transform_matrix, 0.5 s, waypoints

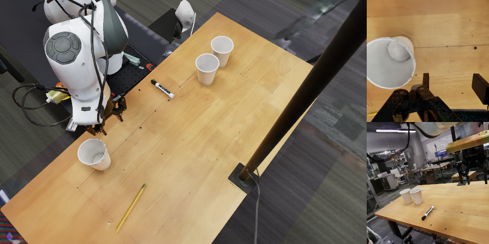R 422 -205 165, 2 -1 -100, -6 100 -1, 57. Camera 837 -277 893, -33 29 -90, 69 73 -2
matrix: -0.998 -0.055 0.015 0.422 -0.056 0.998 -0.005 -0.205 -0.015 -0.006 -1.000 0.165; gripper: 0.057

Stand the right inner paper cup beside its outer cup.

matrix: -0.997 -0.073 -0.004 0.429 -0.073 0.997 -0.001 -0.287 0.004 -0.001 -1.000 0.152
